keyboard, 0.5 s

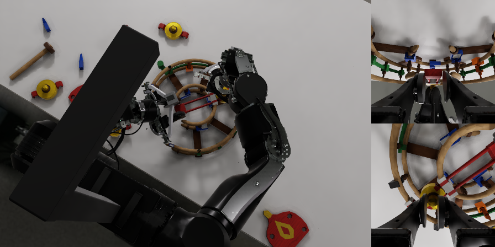R 102 1106 319, 2 100 1, -94 2 33, 16. L -18 1120 277, 70 67 26, -35 0 94, 28. Camera 1193, 0 98 21, 100 0 0

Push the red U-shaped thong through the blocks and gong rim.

R> d1 x4 L> d10 f3 w3 l1 x3
